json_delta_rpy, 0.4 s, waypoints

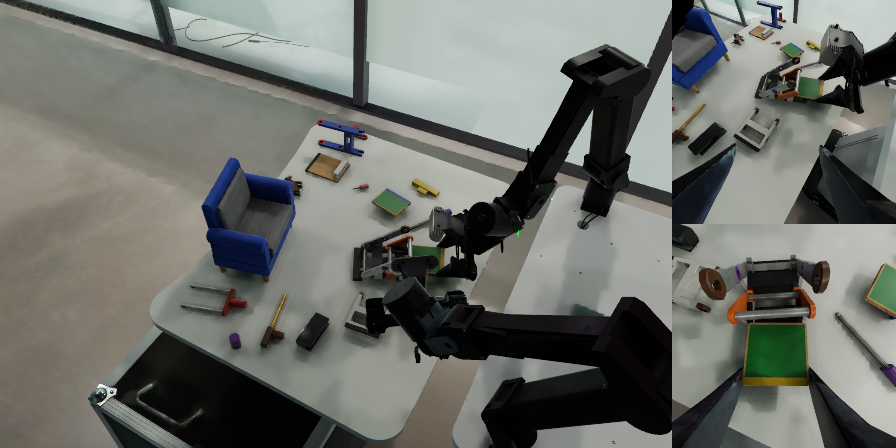R 242 -30 32, 59 22 -78, 35 -94 0, 71. L 237 166 131, 43 -63 -65, -83 -56 0, 93. Camera 58 757 1024, 32 -58 -75, -88 -48 0

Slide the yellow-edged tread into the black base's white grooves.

{"right": {"position": {"x": -1.8, "y": 5.4, "z": 0.2}, "rotation": {"roll": 0.2, "pitch": -0.2, "yaw": -0.3}, "grip": 0.73}, "left": {"position": {"x": 0.1, "y": 0.0, "z": 0.1}, "grip": 1.00}}
